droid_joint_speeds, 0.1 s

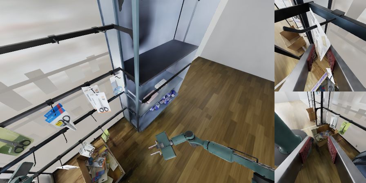R joints 146 -73 12 47 -50 55 -120, 444 -98 621, -23 85 -48, 96 26 0, 30. L joints -67 -52 117 -124 33 106 -136, 287 683 689, 0 80 -60, 100 0 -1, 21. Base. Camera 303 0 1383, 68 0 -73, 0 -100 0

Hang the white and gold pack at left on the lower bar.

[0.00, 0.00, 0.00, 0.00, 0.00, 0.00, 0.00, 0.65, 0.04, 0.01, -0.02, 0.00, 0.00, -0.03, -0.02, 0.75, 0.000, 0.000, 0.00]
